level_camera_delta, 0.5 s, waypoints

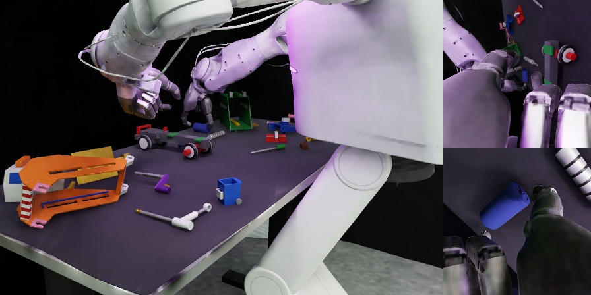R -73 301 1456, 28 87 41, 83 0 -56, 78, tips -50 -50 203, -49 -141 201, -18 -75 99, 1 -78 91, 19 -87 80. L -120 156 1003, 77 45 45, -62 67 40, 28, tips -43 78 197, -42 113 197, -17 75 101, 3 76 93, 21 82 84. Camera 338, 0 26 97, 100 0 0

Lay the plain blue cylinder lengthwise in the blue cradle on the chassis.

R502506503500500500502t500500500i500501500 L500500500500500500503t500501500i500499500
